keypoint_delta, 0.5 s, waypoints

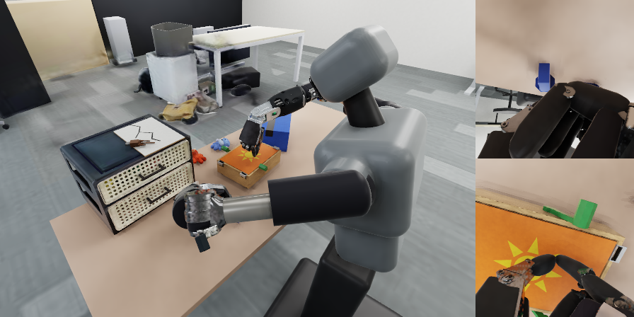R 68 575 806, 0 100 0, -40 0 -92, 0, tips 24 39 154, 9 47 146, -2 34 79, -16 33 80, -26 24 71. L -9 632 579, 68 73 -7, 12 -1 99, 0, tips -24 39 155, -10 47 144, 2 34 81, 17 33 81, 27 23 72. Camera 679, 0 59 81, 100 0 0

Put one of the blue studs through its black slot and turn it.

R500500500498500496502500504t500500500i500500500 L500503490500501491498501491t500500500i500500500m500500500
